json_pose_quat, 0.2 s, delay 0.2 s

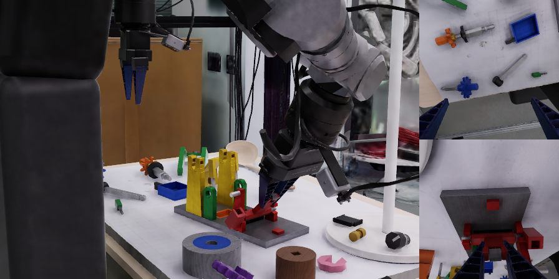R 308 -73 62, -10 42 -90, -97 -22 0, 26. L 219 323 201, -1 -4 -100, -17 -98 4, 103. Camera -261 -909 385, 47 86 -21, 88 -48 0
{"right": {"position": [0.308, -0.073, 0.062], "rotation": [0.139, -0.762, 0.608, 0.173], "gripper": 0.026}, "left": {"position": [0.219, 0.323, 0.201], "rotation": [0.020, 0.996, -0.087, -0.001], "gripper": 0.103}}

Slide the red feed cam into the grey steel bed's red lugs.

{"right": {"position": [0.309, -0.080, 0.050], "rotation": [0.137, -0.762, 0.609, 0.173], "gripper": 0.023}, "left": {"position": [0.220, 0.323, 0.201], "rotation": [0.020, 0.996, -0.087, 0.000]}}
